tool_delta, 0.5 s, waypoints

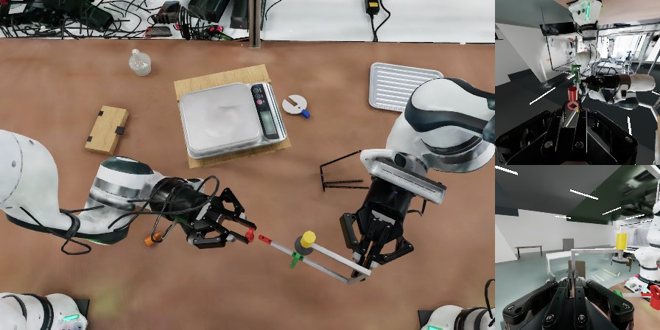R 184 614 83, -47 0 -88, -88 1 47, 8. L -9 668 166, 83 -33 -45, 48 0 88, 26. Camera 1023, -1 91 42, 100 1 0

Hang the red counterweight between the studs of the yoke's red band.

R500500500499500500492 L502505502498500501474
